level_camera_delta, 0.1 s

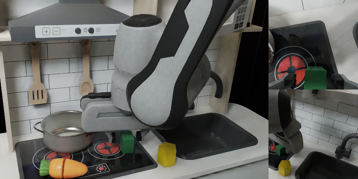R 3 365 600, -6 97 23, 98 1 22, 50. Camera 460, 2 38 92, 100 -6 0

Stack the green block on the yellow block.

R502498500500500500502
